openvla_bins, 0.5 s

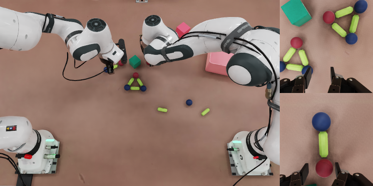R 53 -191 1156, 0 35 94, 49 81 -31, 57. L -153 -131 1043, 4 35 94, 18 92 -35, 42. Camera 1032, 0 -36 -93

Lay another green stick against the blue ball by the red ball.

142 133 101 125 129 125 167 162 153 121 127 137 137 120
